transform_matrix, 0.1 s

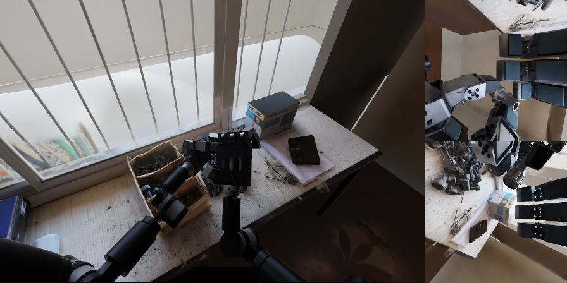R 524 -80 239, 54 -40 -74, -45 59 -66, 41, tips -112 -64 132, -108 -111 133, -83 -129 132, -61 -149 125. L 543 -64 245, -48 -85 23, 59 -51 -63, 0, tips -113 75 122, -98 97 115, -54 88 103, -33 107 96. Base. Camera 40 1 779, 71 0 -70, 0 -100 0
right matrix: -0.704 -0.455 0.545 0.524 -0.696 0.595 -0.403 -0.080 -0.141 -0.663 -0.736 0.239; gripper: 0.041; thumb: -0.112 -0.064 0.132; index: -0.108 -0.111 0.133; middle: -0.083 -0.129 0.132; ring: -0.061 -0.149 0.125
left matrix: -0.652 0.587 -0.479 0.543 0.165 -0.507 -0.846 -0.064 -0.740 -0.631 0.234 0.245; gripper: 0.000; thumb: -0.113 0.075 0.122; index: -0.098 0.097 0.115; middle: -0.054 0.088 0.103; ring: -0.033 0.107 0.096
base: 0.000 0.000 0.000

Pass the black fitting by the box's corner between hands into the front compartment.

right matrix: -0.705 -0.455 0.544 0.524 -0.695 0.596 -0.403 -0.079 -0.141 -0.662 -0.736 0.239; gripper: 0.040; middle: -0.083 -0.128 0.132; ring: -0.061 -0.148 0.125
left matrix: -0.655 0.585 -0.478 0.543 0.161 -0.510 -0.845 -0.063 -0.738 -0.630 0.240 0.245; thumb: -0.114 0.076 0.122; middle: -0.055 0.089 0.103
